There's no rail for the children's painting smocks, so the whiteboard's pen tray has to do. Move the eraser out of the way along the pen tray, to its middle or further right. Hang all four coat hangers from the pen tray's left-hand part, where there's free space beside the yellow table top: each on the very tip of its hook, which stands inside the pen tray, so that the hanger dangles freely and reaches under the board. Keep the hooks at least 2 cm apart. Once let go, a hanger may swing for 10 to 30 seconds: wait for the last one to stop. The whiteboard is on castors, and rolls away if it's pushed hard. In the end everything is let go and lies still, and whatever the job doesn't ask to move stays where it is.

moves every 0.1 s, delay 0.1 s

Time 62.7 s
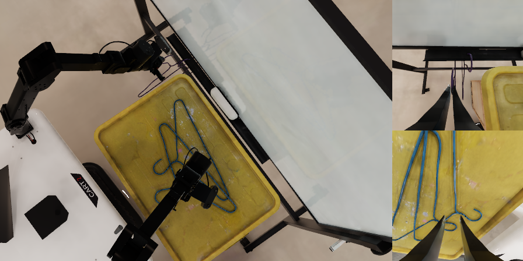C577 R493823277497600500452499412028 L475832394554575539558500419005

R501501498 L523501513
L511500506
L503501503
hold
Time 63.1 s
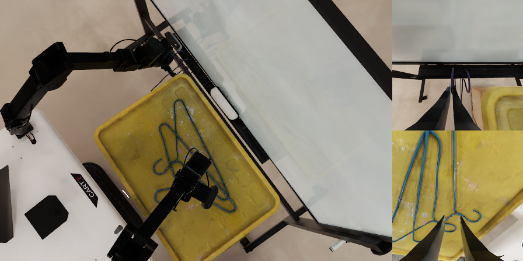C577 R493823277498600499453498412028 L483833398557572540559500419005

hold
hold
hold
hold
hold
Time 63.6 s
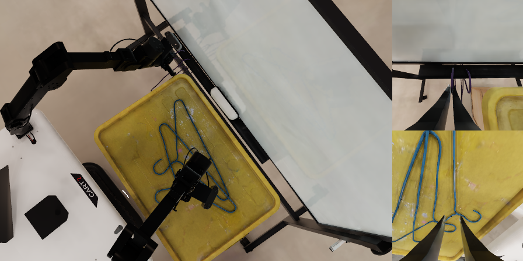C577 R493823277498600499453498412028 L483833398556572540559500419005

hold
hold
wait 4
R500509500 L500503500
R499518500 L499506500
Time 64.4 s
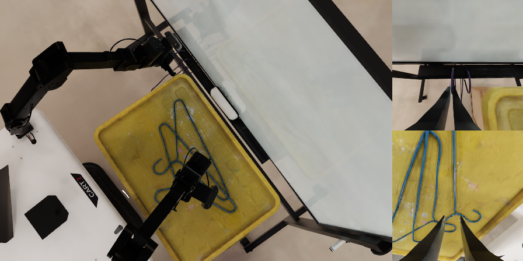C577 R493823276498600499453498412028 L483833398556572540558499419005

R499527501 L499508500
R500530503 L499508500
R501525503 L500507500
R502519503 L500505500
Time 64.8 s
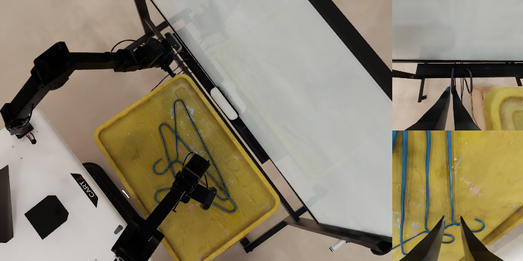C577 R492833276497600498453497412028 L483836398556572540559499419005

R502511503 L500502500
R502507502
R502503502
R501501501
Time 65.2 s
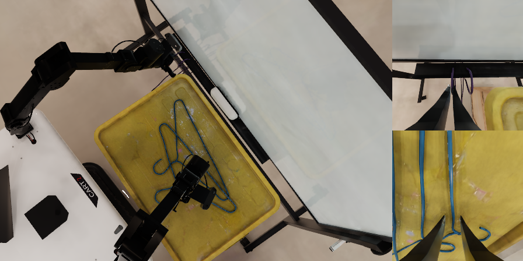C577 R492837276498600499453498412028 L483836398556572540559499419005

hold
hold
hold
hold
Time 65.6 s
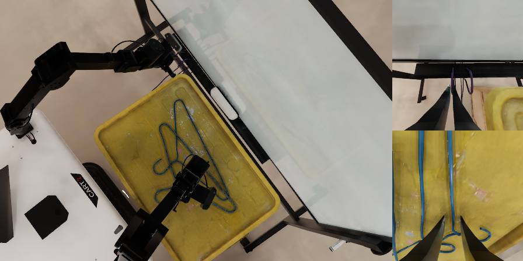C577 R492838276498600499453498412028 L483836398557572540559499419005

R501500501501500500472 L499501499500499501515
R501500500501500500472 L499501499500499501515
R500500500500500500486 L499501500500500501510
R500500501500500500492
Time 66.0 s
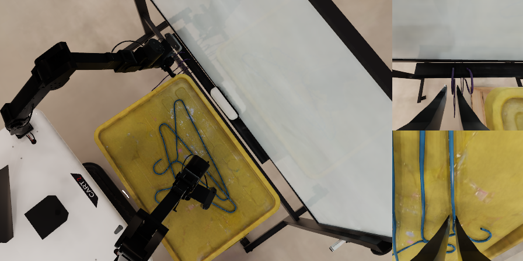C577 R492838276498600499453498412010 L483836398557572540559499419018

R500500500500500500492
R500500500500500500492
hold
hold
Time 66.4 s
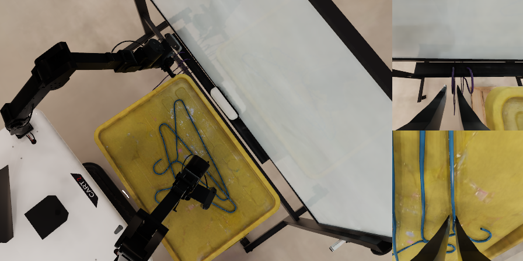C577 R492838276498600499453498412010 L483837398556573540559499419018

hold
hold
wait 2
L497495497
L492490494
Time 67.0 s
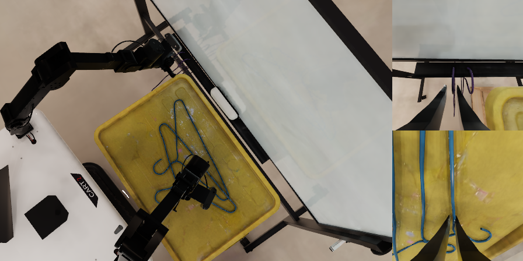C577 R492838276498600499453498412010 L482837398556573540559499419018

L483477488
L477465483
L474461468508503499500
L472463455514507499500
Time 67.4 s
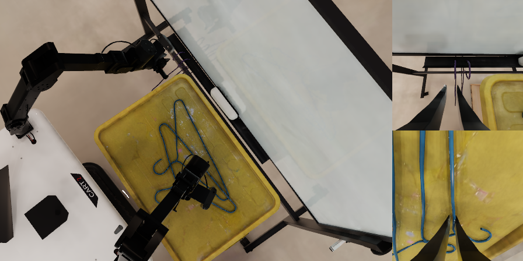C577 R492838276498600499453498412010 L475829393555573541559501419018

R500493500 L477470443522512499508
R500485500 L482472440527515498508
R501466500 L484474440530516498509
R500451500 L484473440531516498505
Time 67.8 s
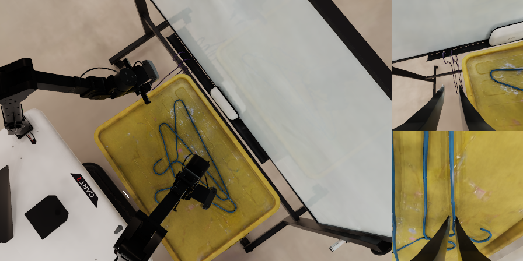C577 R493834277498600499453498412010 L465819370563561549544524413026

R498440502 L483473440531515498506
R495437503500499501492 L482475440531515498500
R487452522502497504492 L481478440531515498500
R479467540503495506492 L481479439531515498500
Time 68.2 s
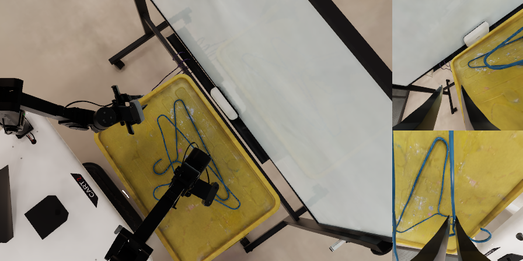C577 R493813280499600501454500411010 L458812345575540553525556421033

R473484555505493508492 L480480438530514498500
R472492558505493508492 L480482438530514498500
R474496556505493508492 L480486440530514499500
R475495554506493507492 L480488442529514500500
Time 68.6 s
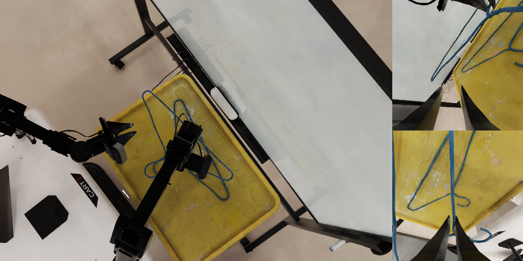C577 R485806301492599506463503407010 L450806320587520546511583445033

R480495543505495506492 L483489453523511499500
R483496534504496505492 L487491464519508499500
R490498517501498504492 L493495483511504499500
R495499506 L497497496504501499500
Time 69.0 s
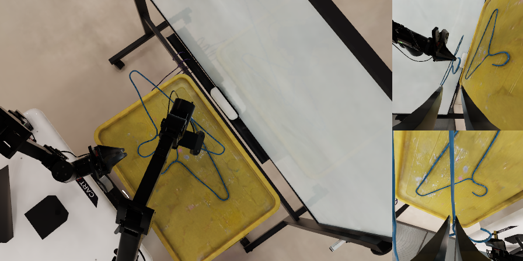C577 R479806316486598511469506405010 L445803302593508536504595469033

R498498500 L499498501
R498498500
R498498501
R498499501
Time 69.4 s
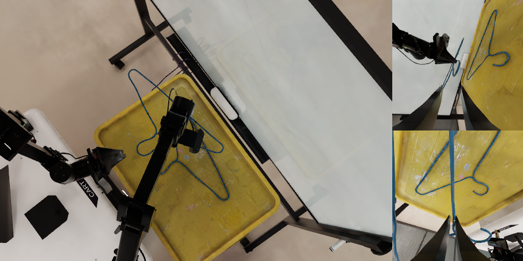C577 R479806317485598510470505405010 L444802301593506536505596471033

R498499501
hold
hold
hold
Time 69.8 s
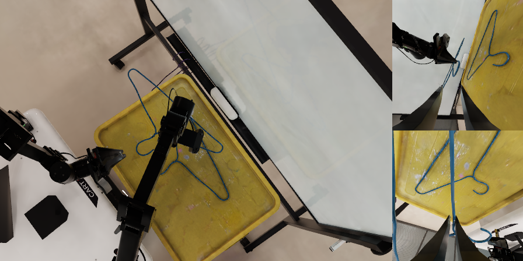C577 R478805317484598511469505405010 L444802302593506536505596471033

L505501501507501503500
L510502502514501506500
L517503502523502510500
L520504501529504513500
L522505503526504512492
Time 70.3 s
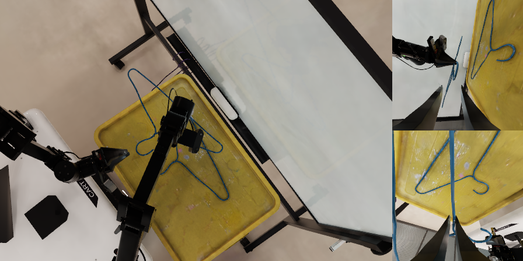C577 R478805317484598511469505405010 L448803303593506536498599490033

L522504504520503510492
L518503503511502506493
L513503502505502503500
L507503500
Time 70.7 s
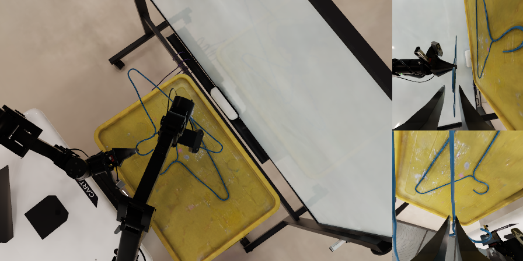C577 R478805317484598511469505405010 L455804305593508536488599511024

L503501499
L501500498500501500477
L501501499500500500477
L501500499500500500491
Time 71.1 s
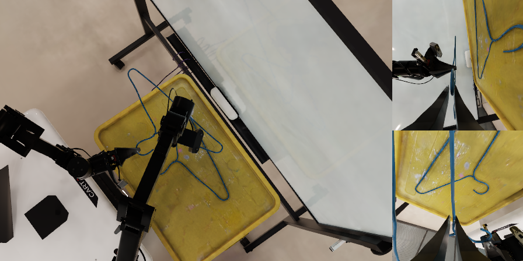C577 R478805317484598511469505405010 L456804305593508535487599512008

L501500499
hold
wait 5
R500500500500500500516
R500500500500500500516
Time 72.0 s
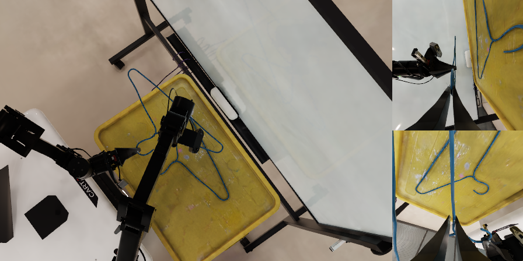C577 R478805317484598511470506405011 L457804305593508536487599512005

R500500500500500500512
hold
R502500499
hold
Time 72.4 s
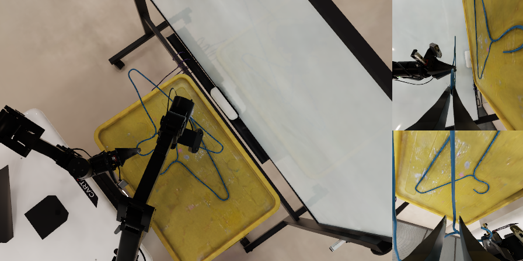C577 R478805317483598511469506405024 L457804305593508535487598512005

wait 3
R502491498
R503482497
R515479491499506499500 L491498512493496500496
R526480484497512499500 L483496524486491499496
R541500478494521498500 L473494540478484499496
